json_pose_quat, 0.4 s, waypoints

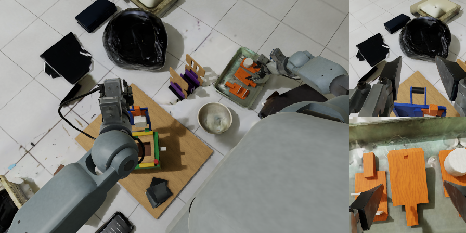R 230 -674 88, 51 4 -86, 8 -100 1, 77. L 476 -76 543, 69 -50 -52, -63 -77 -9, 42. Camera 123 51 1200, 21 -23 -95, -75 -67 0
{"right": {"position": [0.230, -0.674, 0.088], "rotation": [0.007, -0.963, -0.040, -0.265], "gripper": 0.077}, "left": {"position": [0.476, -0.076, 0.543], "rotation": [0.128, 0.814, -0.312, 0.473], "gripper": 0.042}}

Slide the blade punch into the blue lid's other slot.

{"right": {"position": [0.253, -0.665, 0.035], "rotation": [0.018, -0.964, -0.061, -0.258], "gripper": 0.078}}
